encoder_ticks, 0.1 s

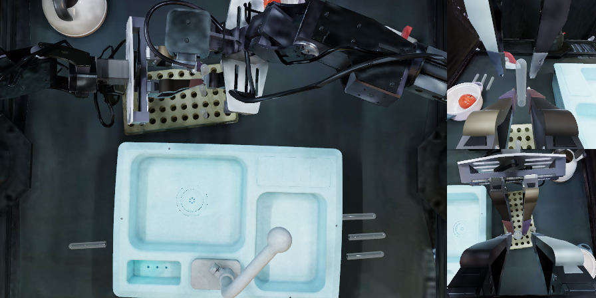R joints -21 8 -8 11 59 -21, 145 25 253, 3 52 -85, 100 -5 1, 26. L joints 31 -7 44 63 -30 131, 139 39 216, 4 -94 -35, -100 -4 0, 8. Camera 3 1 875, 4 0 -100, 1 -100 0
1806,2140,1959,2172,2716,1810,26,2406,1967,2552,2768,1704,3536,8

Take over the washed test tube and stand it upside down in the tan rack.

1808,2138,1955,2170,2715,1813,25,2410,1975,2550,2766,1703,3534,0
